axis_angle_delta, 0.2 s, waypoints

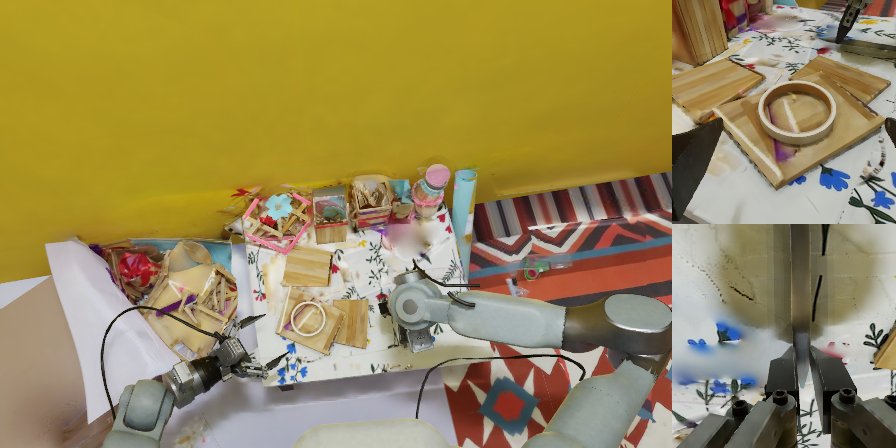R 405 -114 20, 26 5 -96, -17 98 1, 10. L 342 147 79, 47 -82 -32, -87 -50 1, 95. Camera 77 25 1377, 36 -2 -93, -7 -100 -1

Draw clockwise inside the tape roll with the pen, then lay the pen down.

right position: 0.0 0.0 -0.6; rotation: 0.13 0.23 -0.96 0.7; gripper: 3.2
left position: 0.0 0.0 0.0; rotation: 0.70 0.09 -0.71 0.5; gripper: 9.6
